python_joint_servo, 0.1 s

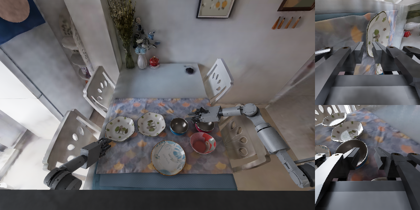R joints 113 -74 -85 -67 67 66 -61, 632 -200 112, 33 70 -64, 87 -49 -9, 35. L joints 111 113 -76 -109 26 44 -101, 456 298 87, 68 -19 -71, 68 -18 71, 20. Torso joints 30. Base. Camera 106 -3 850, 65 1 -76, 1 -100 -1
right.servo_j([1.968, -1.287, -1.484, -1.172, 1.167, 1.152, -1.057])
right.gripper.move(0.035)
left.servo_j([1.934, 1.975, -1.327, -1.898, 0.453, 0.770, -1.764])
left.gripper.move(0.020)
torso.move(0.030)
base.move(0.000, 0.000, 0.000)

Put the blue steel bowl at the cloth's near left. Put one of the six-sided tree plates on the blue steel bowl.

right.servo_j([1.995, -1.317, -1.499, -1.101, 1.157, 1.114, -1.097])
right.gripper.move(0.036)
left.servo_j([1.889, 1.908, -1.299, -1.821, 0.480, 0.753, -1.892])
left.gripper.move(0.022)
